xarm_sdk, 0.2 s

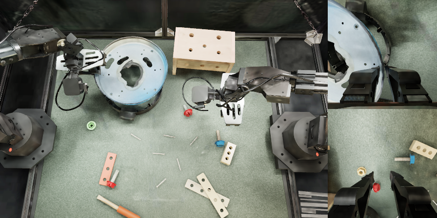R 78 -198 124, 1 -1 -100, -100 0 -1, 27. L 201 219 127, 4 -22 -98, -1 98 -22, 8. Camera -181 -7 887, 32 0 -95, 2 -100 0
right.set_servo_cartesian([78.4, -197.5, 123.6, -179.6, -0.8, -90.2])
right.set_gripper_position(391)
left.set_servo_cartesian([201.4, 218.6, 126.5, -167.5, 2.1, -178.7])
left.set_gripper_position(112)

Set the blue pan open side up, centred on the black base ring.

right.set_servo_cartesian([78.4, -197.6, 123.5, -179.6, -0.8, -90.2])
right.set_gripper_position(388)
left.set_servo_cartesian([194.7, 224.0, 99.0, -168.9, 0.2, -179.3])
left.set_gripper_position(0)
